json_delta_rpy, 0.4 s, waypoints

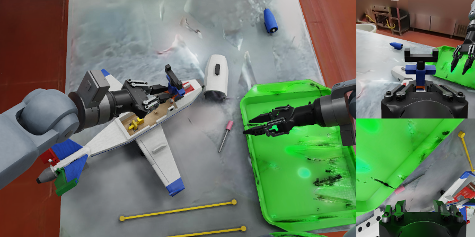R 353 -264 91, 36 72 -59, -53 68 51, 56. L 474 -85 202, 14 -84 -53, -99 -16 -1, 18. Camera 113 41 900, 38 -16 -91, -38 -92 0

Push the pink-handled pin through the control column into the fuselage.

{"right": {"position": {"x": 20.9, "y": 3.7, "z": -7.2}, "rotation": {"roll": -12.1, "pitch": 18.7, "yaw": -21.7}, "grip": 0.43}, "left": {"position": {"x": 30.4, "y": 23.7, "z": -88.2}, "rotation": {"roll": -2.1, "pitch": 0.0, "yaw": 2.4}, "grip": 0.00}}
